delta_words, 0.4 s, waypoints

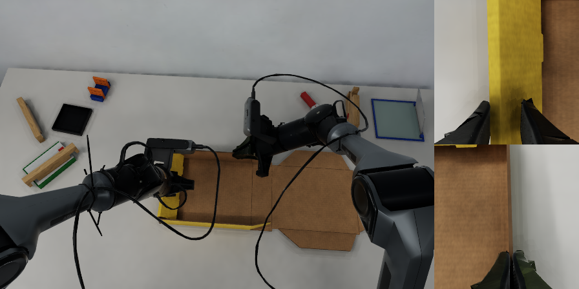R 51 775 373, -71 70 6, 7 -1 100, 2. L -115 771 295, 7 95 31, 100 -4 -9, 21. Camera 821, 0 89 46, 100 0 0

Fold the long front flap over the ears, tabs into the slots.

R right 0 tipnear 1 close 2 L left 14 down 21 near 13 tipnear 3 ccw 1 tipleft 3 close 21
